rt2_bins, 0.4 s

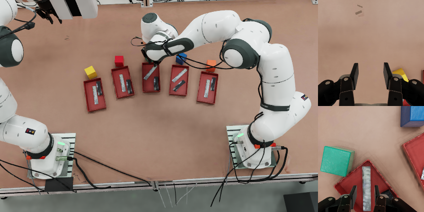R 461 -23 68, -2 -1 -100, -63 -77 2, 36. L 634 482 250, 0 0 -100, -2 -100 0, 45. Camera -308 -25 1214, 40 -2 -92, -5 -100 0

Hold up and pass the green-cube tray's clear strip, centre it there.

0 128 130 106 127 128 131 150 128 128 128 128 128 128 124
